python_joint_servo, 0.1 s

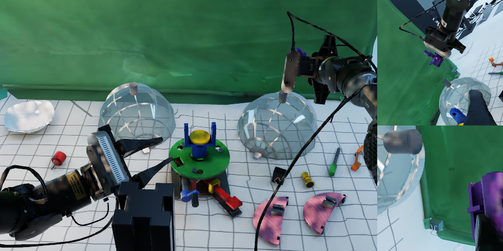R joints 3 115 -96 -8 14 -75, 599 -276 205, 87 -1 -50, 50 -7 86, 19. L joints -31 74 -23 31 -54 18, 259 40 248, 57 -82 4, -62 -47 -63, 28. Camera -228 -36 718, 76 5 -64, 6 -100 0
right.servo_j([0.047, 2.007, -1.667, -0.144, 0.244, -1.316])
right.gripper.move(0.019)
left.servo_j([-0.540, 1.290, -0.410, 0.535, -0.937, 0.321])
left.gripper.move(0.028)

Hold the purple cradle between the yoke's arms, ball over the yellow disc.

right.servo_j([0.134, 1.808, -1.347, -0.297, -0.059, -1.318])
right.gripper.move(0.012)
left.servo_j([-0.449, 1.184, -0.310, 0.866, -0.900, 0.239])
left.gripper.move(0.029)
